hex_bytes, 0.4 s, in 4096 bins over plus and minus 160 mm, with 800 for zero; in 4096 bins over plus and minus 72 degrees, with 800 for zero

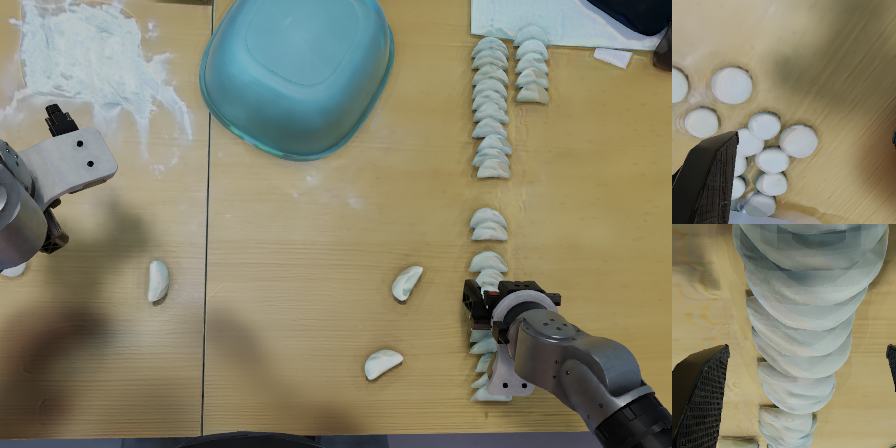R 266 828 78, 1 90 43, -100 0 2, 56. L -202 754 137, 2 100 0, 51 -1 -86, 56. Camera 865, 10 98 17, 99 -10 0

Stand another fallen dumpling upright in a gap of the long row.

754B5666177E9589F02B5800800800800800800500
